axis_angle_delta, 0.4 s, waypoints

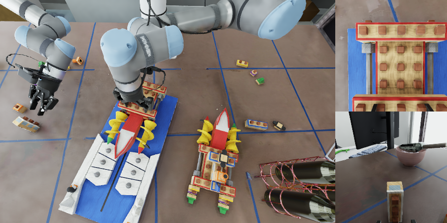R 482 -519 73, 71 -51 -50, -59 -81 0, 49. L 520 -73 152, -1 0 -100, 35 94 0, 77. Camera 795 8 705, -42 7 -91, 6 100 5

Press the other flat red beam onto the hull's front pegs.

right position: 0.0 0.0 0.0; rotation: -0.98 -0.03 -0.22 0.1; gripper: 4.9
left position: 0.0 0.3 -0.5; rotation: 0.78 -0.15 0.60 0.3; gripper: 3.8
